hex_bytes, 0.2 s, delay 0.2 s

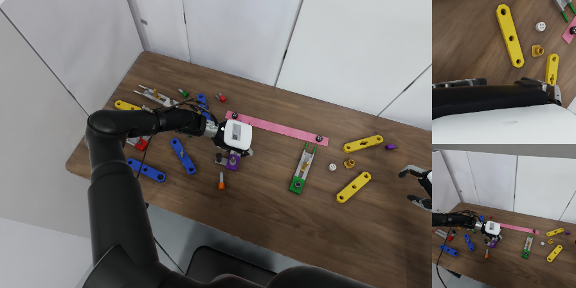R 529 678 204, -26 94 23, -27 -30 91, 48, tips -49 122 171, -44 187 168, -39 122 101, -55 121 97, -76 122 92. L 68 782 354, 1 100 0, 95 -1 -30, 36, tips 30 129 177, 28 181 175, 27 120 107, 46 120 106, 67 124 106. Camera 807, 0 90 44, 100 0 0

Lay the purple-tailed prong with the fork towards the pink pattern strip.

8008008008008008008808008008008008008008008008008008008008008008008087FF817800800800CBA800800800800800800800800800800800800800800800
